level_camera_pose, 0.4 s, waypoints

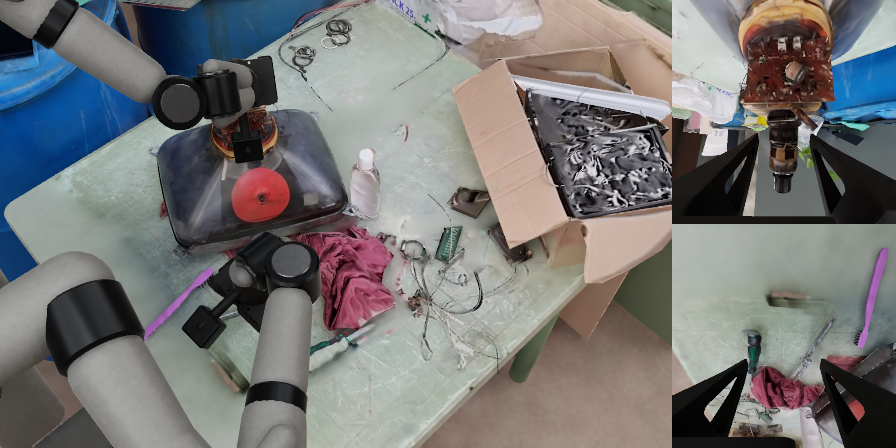R -107 978 525, -1 100 0, -70 -1 71, 89. L -147 817 843, -14 64 76, -98 1 -18, 61. Camera 1086, 0 82 58, 100 0 0
R473744381499600500430499571089 L463704461486564576402501482061

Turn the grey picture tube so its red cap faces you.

L463706462487564575402500482062
